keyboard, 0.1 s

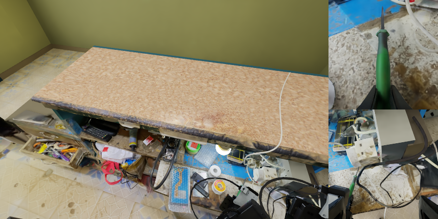R 390 496 85, 31 71 63, 89 0 -45, 73. L 302 723 147, 46 69 56, 77 0 -63, 13. Camera 733, 0 74 67, 100 0 0

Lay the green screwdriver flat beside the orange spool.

L> f3 x13
